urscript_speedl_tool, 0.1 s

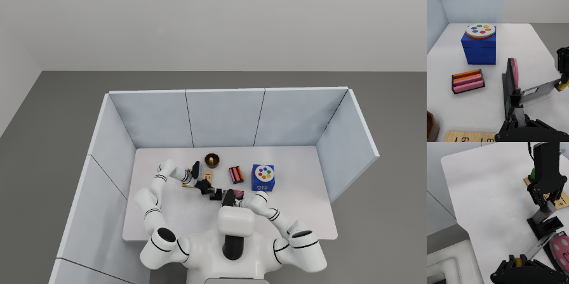R 42 1280 438, -40 90 17, 39 0 92, 14. L -34 1294 570, 65 76 -2, -3 0 -100, 16. Camera 1381, -1 82 57, 100 2 0

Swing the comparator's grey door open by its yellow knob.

speedl(in_tool([0.034, -0.015, 0.014, -0.03, -0.01, 0.09]), a=5) # right
rq_move(255) # right
speedl(in_tool([0.000, 0.000, 0.000, 0.00, 0.00, 0.00]), a=5) # left
rq_move(255) # left
